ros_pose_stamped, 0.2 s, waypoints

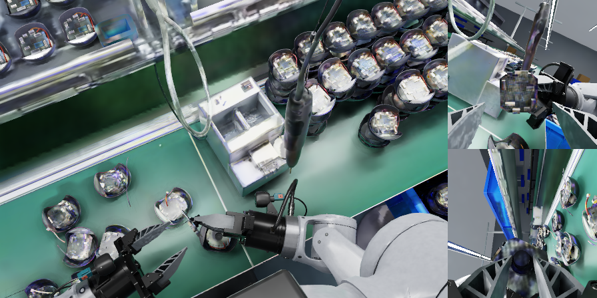R 211 -23 133, 57 82 1, 1 0 -100, 20. L 200 33 130, 22 -98 1, -87 -19 45, 68. Camera 94 -15 802, 32 -15 -94, -43 -90 0
right_pose: {position: {x: 0.2107, y: -0.0233, z: 0.1329}, orientation: {x: -0.673, y: 0.209, z: -0.214, w: 0.677}}
right_gripper: {position: 0.0203}
left_pose: {position: {x: 0.1999, y: 0.0332, z: 0.1298}, orientation: {x: 0.637, y: -0.300, z: 0.437, w: 0.560}}
left_gripper: {position: 0.0678}

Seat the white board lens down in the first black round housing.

right_pose: {position: {x: 0.2087, y: -0.0219, z: 0.1311}, orientation: {x: -0.674, y: 0.210, z: -0.211, w: 0.676}}
right_gripper: {position: 0.0077}
left_pose: {position: {x: 0.2001, y: 0.0324, z: 0.1296}, orientation: {x: 0.637, y: -0.298, z: 0.437, w: 0.560}}
left_gripper: {position: 0.0677}
